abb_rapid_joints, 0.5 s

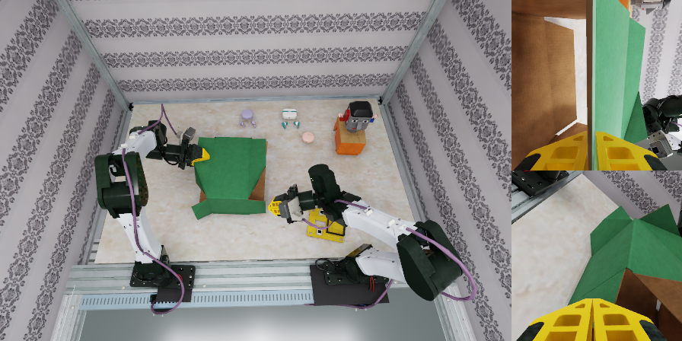R joints 31 69 27 7 -55 -69, 173 -42 150, -3 94 -33, 77 23 59, 0. L joints 6 113 79 -60 71 7, 361 174 150, 4 -94 -34, -2 -34 94, 3. Camera -151 2 956, 49 0 -87, -2 -100 -1
T_ROB_R: MoveAbsJ [30.7,69.1,27.0,6.6,-54.9,-69.3], vmax, fine, tool0;
T_ROB_R: g_MoveTo 0.0;
T_ROB_L: MoveAbsJ [6.5,112.8,79.2,-60.4,71.0,7.0], vmax, fine, tool0;
T_ROB_L: g_MoveTo 2.6;

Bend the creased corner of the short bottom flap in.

T_ROB_R: MoveAbsJ [27.9,84.5,40.4,-10.5,-66.2,-92.3], vmax, fine, tool0;
T_ROB_L: g_MoveTo 0.0;
